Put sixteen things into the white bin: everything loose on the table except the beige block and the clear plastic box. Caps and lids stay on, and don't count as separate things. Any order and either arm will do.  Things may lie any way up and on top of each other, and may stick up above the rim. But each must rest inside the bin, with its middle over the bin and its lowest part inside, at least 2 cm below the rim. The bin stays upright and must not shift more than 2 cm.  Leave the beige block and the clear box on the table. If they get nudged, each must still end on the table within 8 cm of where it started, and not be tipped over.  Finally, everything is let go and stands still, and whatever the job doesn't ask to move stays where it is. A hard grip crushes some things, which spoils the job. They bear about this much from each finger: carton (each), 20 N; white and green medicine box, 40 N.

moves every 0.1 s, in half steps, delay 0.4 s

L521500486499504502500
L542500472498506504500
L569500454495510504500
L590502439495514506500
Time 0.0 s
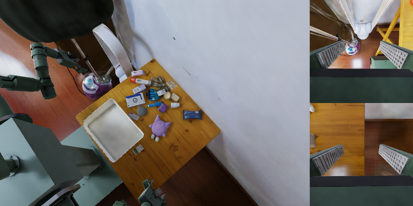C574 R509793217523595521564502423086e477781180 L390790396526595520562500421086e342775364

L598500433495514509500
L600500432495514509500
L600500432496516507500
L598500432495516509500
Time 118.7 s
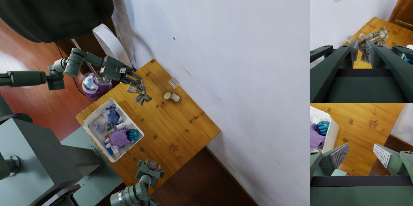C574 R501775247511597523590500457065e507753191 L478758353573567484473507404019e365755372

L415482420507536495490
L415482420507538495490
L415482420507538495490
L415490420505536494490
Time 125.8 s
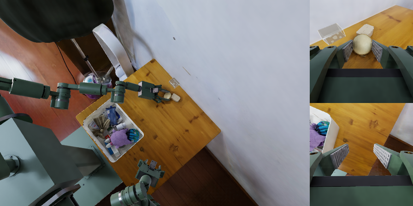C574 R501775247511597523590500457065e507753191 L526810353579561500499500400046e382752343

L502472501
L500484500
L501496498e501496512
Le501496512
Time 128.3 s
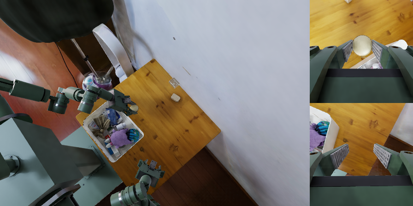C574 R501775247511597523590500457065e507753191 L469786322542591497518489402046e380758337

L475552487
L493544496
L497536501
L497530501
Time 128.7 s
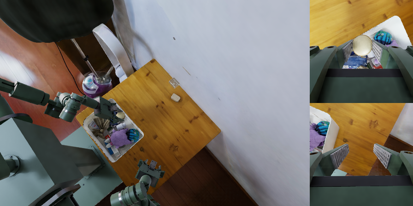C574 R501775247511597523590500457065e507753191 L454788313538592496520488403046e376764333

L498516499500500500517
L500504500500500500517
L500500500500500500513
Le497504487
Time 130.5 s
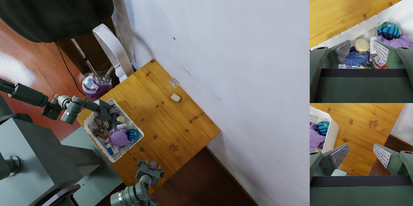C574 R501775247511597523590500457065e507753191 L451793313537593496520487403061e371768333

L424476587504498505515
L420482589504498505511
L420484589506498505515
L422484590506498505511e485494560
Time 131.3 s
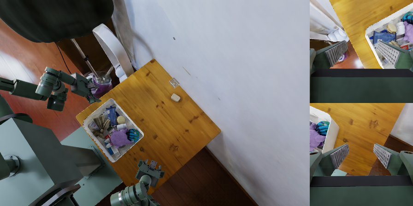C574 R501775247511597523590500457065e507753191 L418777349529596503523496403081e371764347

L482496522
L496498507
hold
hold
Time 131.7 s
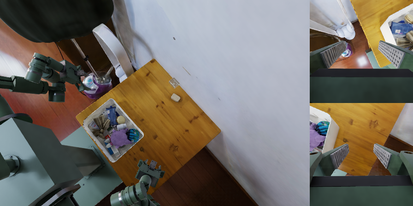C574 R501775247511597523590500457065e507753191 L406775362525597506525500403083e368763356

hold
hold
hold
hold
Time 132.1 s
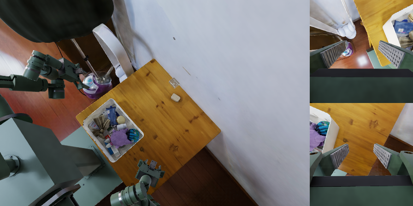C574 R501775247511597523590500457065e507753191 L405775364525597507525500403083e367762360

hold
hold
hold
hold
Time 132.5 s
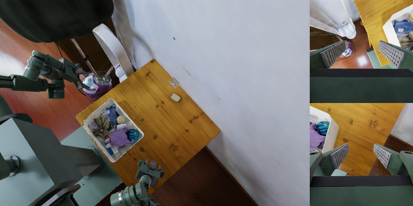C574 R501775247511597523590500457065e507753191 L405775364525597507525500403083e367762360

hold
hold
hold
hold
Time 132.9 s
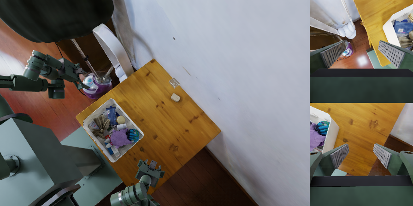C574 R501775247511597523590500457065e507753191 L405775364525597507525500403083e367762360

done
